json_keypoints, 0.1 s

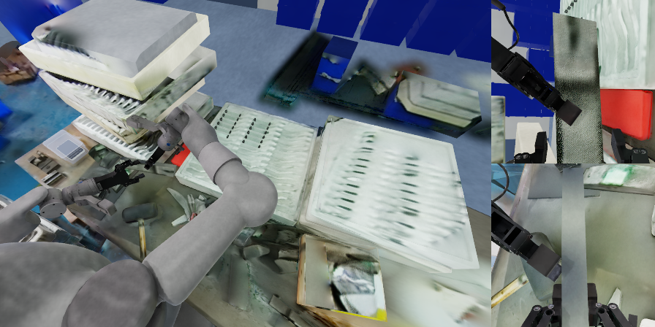R 437 -40 229, -15 66 -74, 92 -19 -35, 20. L 414 1 225, 62 -74 -26, -35 4 -94, 59. Camera 30 -406 888, 53 0 -85, 1 -100 1
{"right": {"points": [455.2, -118.7, 317.2, 418.7, -36.0, 235.8, 455.4, -43.5, 221.6]}, "left": {"points": [339.7, 89.7, 255.9, 400.4, 2.0, 188.3, 427.6, -0.7, 262.1]}}

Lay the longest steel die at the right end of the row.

{"right": {"points": [455.3, -118.9, 317.3, 428.1, -38.1, 232.3, 446.4, -41.8, 225.2]}, "left": {"points": [344.1, 84.6, 253.7, 405.2, -2.5, 185.5, 432.1, -5.9, 260.3]}}
